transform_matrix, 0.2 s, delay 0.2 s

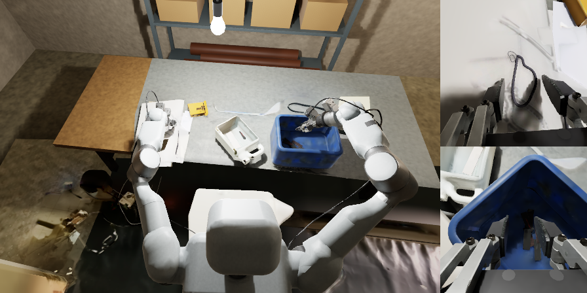R 662 -322 241, 39 38 -84, 70 -71 0, 35. L 817 372 42, 50 -1 -87, -1 -100 1, 47. Camera -115 38 1240, 55 2 -84, 3 -100 -1
right matrix: 0.597 0.702 0.388 0.662 0.591 -0.712 0.380 -0.322 0.543 0.003 -0.840 0.241; gripper: 0.035
left matrix: 0.868 -0.008 0.497 0.817 -0.003 -1.000 -0.011 0.372 0.497 0.008 -0.868 0.042; gripper: 0.047

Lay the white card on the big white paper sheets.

right matrix: 0.597 0.702 0.387 0.662 0.591 -0.712 0.380 -0.322 0.543 0.002 -0.840 0.241
left matrix: 0.858 -0.070 0.508 0.808 -0.060 -0.998 -0.035 0.344 0.510 -0.001 -0.860 0.072; gripper: 0.048
